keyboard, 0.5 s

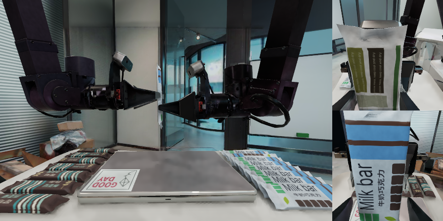R -3 12 355, -100 2 0, 1 1 100, 62. L -23 -14 355, 100 -3 -1, -1 -2 -100, 49. Camera 181, 0 5 100, 100 0 0

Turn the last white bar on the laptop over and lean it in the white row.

R> a2 L> x43
